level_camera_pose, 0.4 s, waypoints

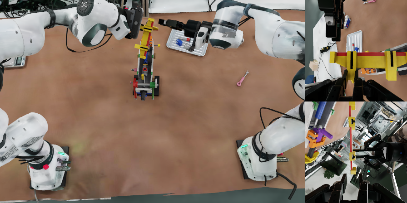R 46 804 783, -93 8 35, -27 -79 -55, 30. L -54 830 778, 49 75 44, -23 60 -76, 18. Camera 1221, 0 90 43, 100 0 0
R512701446407508535473421445030 L486708445549575544477560424018

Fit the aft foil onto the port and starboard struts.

R507701447406508534474421445031 L486707445549575544477560424000
